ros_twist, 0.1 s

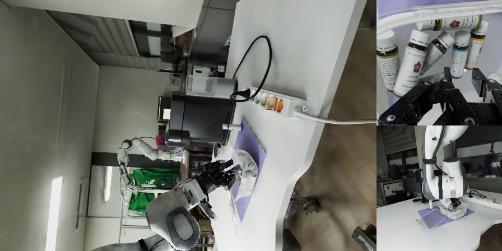R 623 -28 56, 45 -30 -84, 89 11 43, 34. Camera 26 -475 310, 89 45 -10, -6 -11 -99

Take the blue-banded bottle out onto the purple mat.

twist: {linear: {x: 0.026, y: 0.003, z: -0.049}, angular: {x: 0.00, y: 0.00, z: 0.00}}
gripper: {position: 0.034}
